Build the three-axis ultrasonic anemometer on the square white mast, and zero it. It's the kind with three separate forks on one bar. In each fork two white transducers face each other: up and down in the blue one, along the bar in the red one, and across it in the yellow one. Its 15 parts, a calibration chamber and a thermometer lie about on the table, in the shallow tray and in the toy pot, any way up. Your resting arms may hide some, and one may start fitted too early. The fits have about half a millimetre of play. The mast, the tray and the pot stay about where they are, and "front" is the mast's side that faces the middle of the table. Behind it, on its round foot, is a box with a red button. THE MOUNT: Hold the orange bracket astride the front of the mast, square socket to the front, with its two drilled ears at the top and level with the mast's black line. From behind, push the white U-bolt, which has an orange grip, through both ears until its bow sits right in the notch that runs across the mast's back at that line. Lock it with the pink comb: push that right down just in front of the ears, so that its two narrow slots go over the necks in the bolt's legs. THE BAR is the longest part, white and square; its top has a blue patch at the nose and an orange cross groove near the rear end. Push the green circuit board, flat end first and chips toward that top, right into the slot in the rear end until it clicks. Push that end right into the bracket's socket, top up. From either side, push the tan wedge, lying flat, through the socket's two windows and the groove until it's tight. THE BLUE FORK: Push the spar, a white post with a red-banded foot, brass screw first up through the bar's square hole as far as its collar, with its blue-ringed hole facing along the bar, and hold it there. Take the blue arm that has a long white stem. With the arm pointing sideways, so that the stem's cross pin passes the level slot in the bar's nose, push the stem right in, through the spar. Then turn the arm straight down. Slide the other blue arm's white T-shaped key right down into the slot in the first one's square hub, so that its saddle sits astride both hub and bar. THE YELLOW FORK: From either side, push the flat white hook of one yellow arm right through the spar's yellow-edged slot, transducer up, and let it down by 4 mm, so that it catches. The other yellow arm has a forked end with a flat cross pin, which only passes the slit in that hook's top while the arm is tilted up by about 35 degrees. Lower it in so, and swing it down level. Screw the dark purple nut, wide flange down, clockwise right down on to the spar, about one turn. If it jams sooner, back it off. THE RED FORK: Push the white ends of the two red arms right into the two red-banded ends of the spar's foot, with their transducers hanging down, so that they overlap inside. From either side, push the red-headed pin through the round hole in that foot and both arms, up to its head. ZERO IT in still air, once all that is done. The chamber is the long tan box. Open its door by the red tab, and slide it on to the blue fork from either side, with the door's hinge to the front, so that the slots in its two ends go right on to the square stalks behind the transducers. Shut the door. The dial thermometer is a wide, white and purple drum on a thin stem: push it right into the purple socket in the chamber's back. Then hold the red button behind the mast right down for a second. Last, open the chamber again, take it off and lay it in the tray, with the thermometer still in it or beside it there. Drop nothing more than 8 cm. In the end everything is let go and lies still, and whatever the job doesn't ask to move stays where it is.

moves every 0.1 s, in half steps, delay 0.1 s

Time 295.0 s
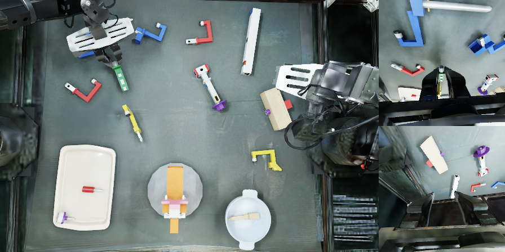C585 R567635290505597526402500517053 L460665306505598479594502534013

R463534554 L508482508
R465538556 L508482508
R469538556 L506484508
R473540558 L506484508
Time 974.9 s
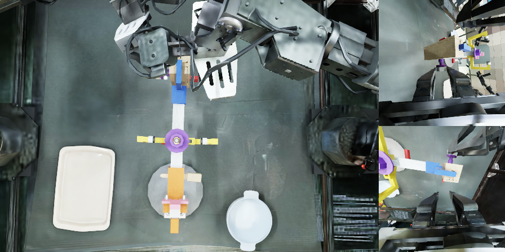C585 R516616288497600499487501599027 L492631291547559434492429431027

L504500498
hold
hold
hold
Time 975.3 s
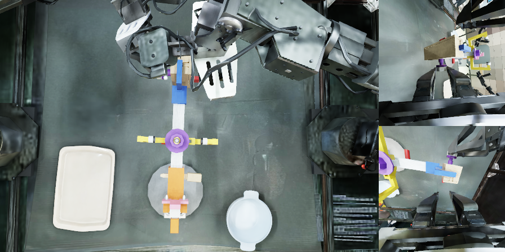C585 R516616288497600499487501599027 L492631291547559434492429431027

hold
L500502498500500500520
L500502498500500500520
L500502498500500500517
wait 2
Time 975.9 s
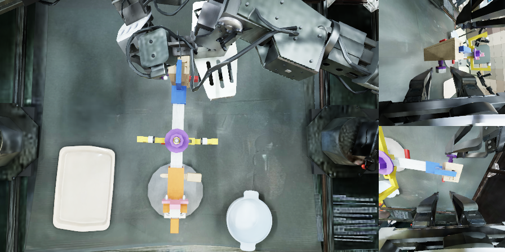C585 R516616288497600499487501599027 L493631291547559434492429430045

hold
hold
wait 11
R505486488500496498473 L489484517
R509470477500492500473 L480472529
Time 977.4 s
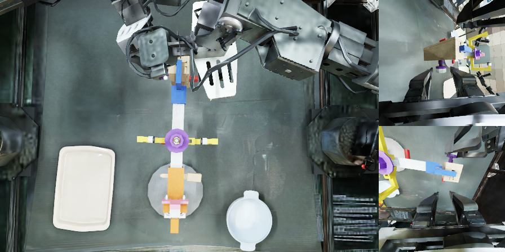C585 R516616288497600499487501599021 L492631290546559434492428431046

R512450457502484500485 L470466538
R511436443504476502500 L466466540
R509442449504478504500 L472470528
R509446445506474502500 L483476513509494489510
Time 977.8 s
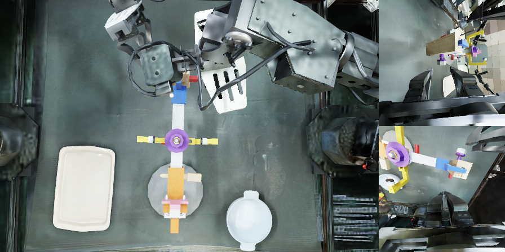C585 R519610281499600499478501598000 L487628295546558433493427432046

R511444441508468502500 L490484503517492479510
R509452445508470502500 L494490498515492479506
R507456442510466503500 L492494500515488477500
R506458440512462501500 L490496499516484473500
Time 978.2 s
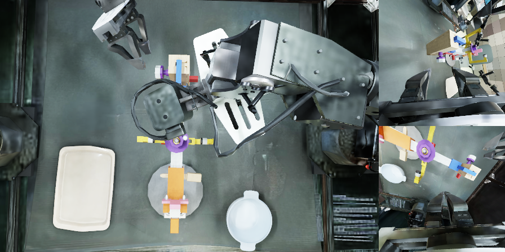C585 R520603272500600502462498593000 L485627296554557438488433427055

R506460434512458501500 L490496499520482469500
R506466430512456501500 L490498499518482471500
R506474434512456501500 L492498496518484471500
R504478438514456501500 L492502496516484471500
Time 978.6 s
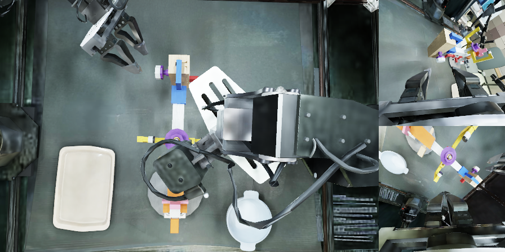C585 R521599260500600509440493580000 L484628295569552449483444419055

R502484440514456501500 L494502496518482469500
R503490442514456501500 L496502498516482469500
R501496446514456501500 L498502496516482469500
R501502446514456499500 L498504496514484471500
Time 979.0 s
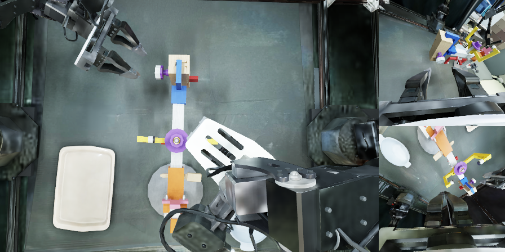C585 R521597249497599516421488560000 L483628294582542462481458411055

R499508446514458499500 L500504496514482471500
R499512448514458499500 L502504494514484471500
R497516450516456499500 L504504492514484469500
R497518450516456499500 L507504488514486469500
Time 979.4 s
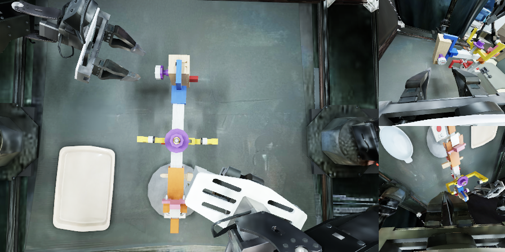C585 R520599240492597522408484536000 L483629294592529475483472405055

R495522452516458499500 L509506485512486471500
R493526452516458499500 L511508485510486471500
R489532453516458499500 L513512485510486471500
R487538453518458499500 L513516485510488471500
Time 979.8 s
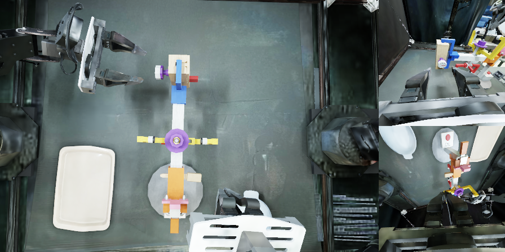C585 R519602231486595528402482510000 L485629293598513487488487401055

R487544451518456497500 L513516485510488471500
R485546451518456497500 L511516485510488471500
R483550451518458497500 L507514488505492482500
R481554453520458497500 L503512490498498492500
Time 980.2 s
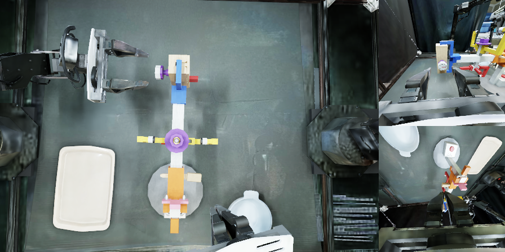C585 R517609222479592532403484482000 L487630292600495496496499400055

R479560453520458497500 L500512492
R477566453520458497500 L499512490
R484546471514472497500 L499512490
R482548471512474497500 L501512490
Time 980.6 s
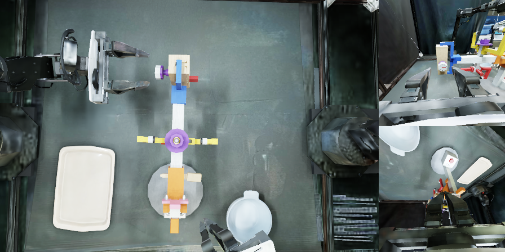C585 R513619214472589535410488458000 L487629293600492497497499400055

R478556471514472497500 L501512490
R485546479512478497500 L501512490
R483546481510482497500 L499512490
R479552483512482495500 L499512490
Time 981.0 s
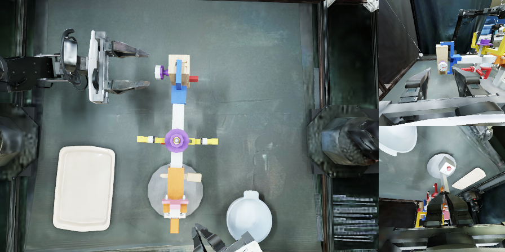C585 R510627209468588536416492446000 L487630293600492498497499400055

R473558484510482495500 L499512490
R473556486508484496500 L499512488
R473550492508490498500 L499512490
R474546498506494498500 L501512490
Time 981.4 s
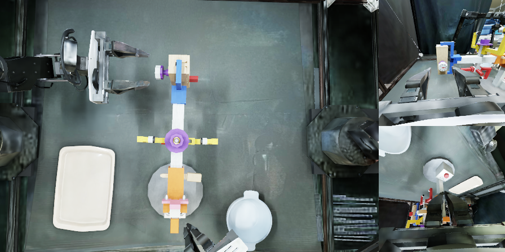C585 R506637207468587537421497438000 L487629293600492498497499400055

R478524501 L499512490
R478520507 L501510490
R477518513 L499512490
R477520517 L499512488
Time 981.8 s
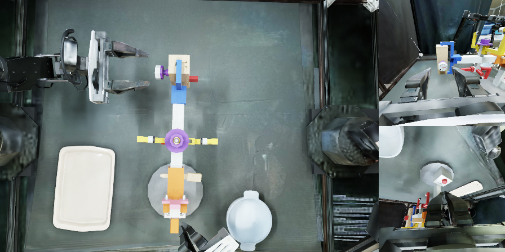C585 R503643205468587538423499437000 L487630293600492498498499400055

R483512517 L499512488
R489510515 L501512490
R491510515 L501512490
R491514519 L501510490
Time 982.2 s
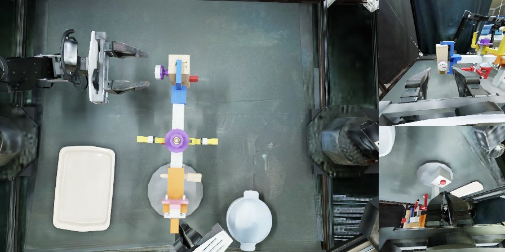C585 R501646206467587537423498436000 L487630293600493498497499400055

R491516521 L499508490
R491516519 L499508490
R491514519 L502504492
R493508516 L502504494
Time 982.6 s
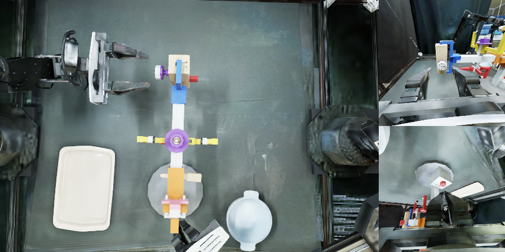C585 R500648207467587537423498436000 L487630292600493497497499400055

R495506514 L502504494
R497502512 L500504496
R497502512 L500504496
R499500512 L500504496
R497500512 L500504496
R497500512 L500504496
R497500512 L500504498
R499500512
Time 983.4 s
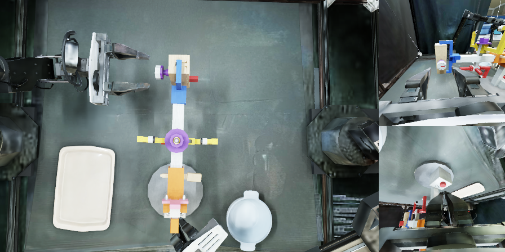C585 R500649208467587537423499436000 L487631292600493496496498400055

R499500512
R497500512
R497498510
R497498512
R495498512
R497498510
R497498512
R497498512
R497498512
R497498512
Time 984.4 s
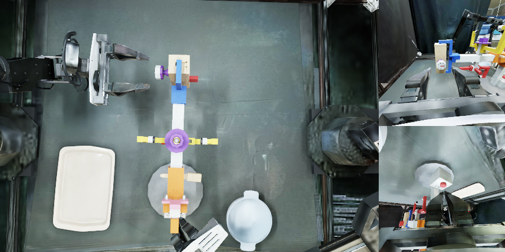C585 R500649208467587537423499436000 L487631291600493496496498400055

R497500512
R497498512
R497498510
R497498512
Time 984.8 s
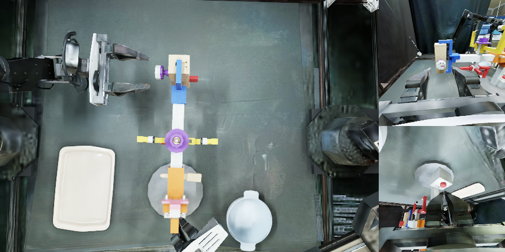C585 R500649208467587537423499436000 L487631291600493496496498400055

R497498512
R497498512
R497498512
R497498512
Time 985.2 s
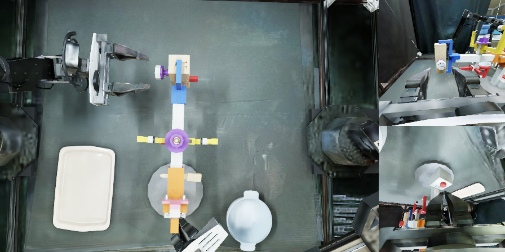C585 R500649208467587537423499436000 L487631291600493496496498400055

R497498512
R497498512
R497498510
R498498506
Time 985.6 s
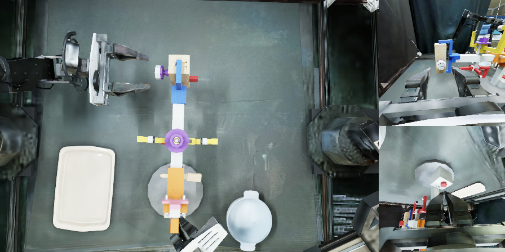C585 R499649209467587538423499436000 L487631291600493496496498400055

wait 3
R500504498
R502510496500498498500
R502514496
R502518496
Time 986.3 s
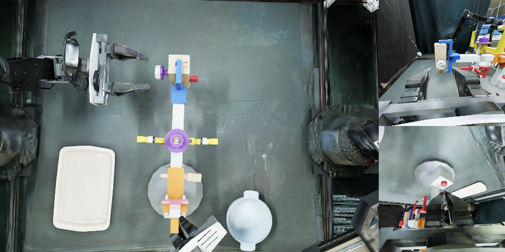C585 R499650209467586538423499436000 L487631291600493496496498400055

R504520496
R504522496
R506520496
R506518494500500496500
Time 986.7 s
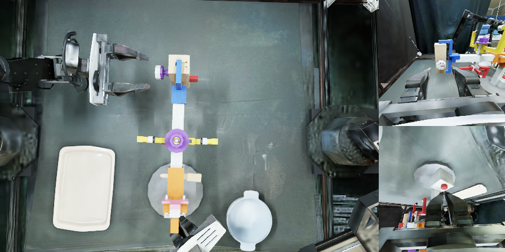C585 R499652209468587538423499436000 L487631291600493496496498400055

R506516494
R506514492498500496500
R506514492
R506516492
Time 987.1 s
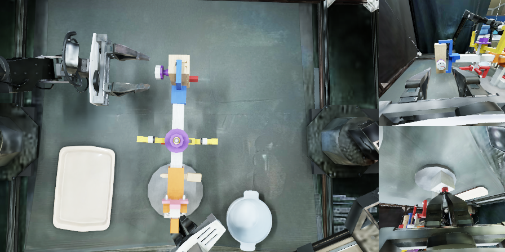C585 R500654209469587538423501436000 L487631291600493496496498400055

R508516494498500496500
R510520493
R508516496
R508512496
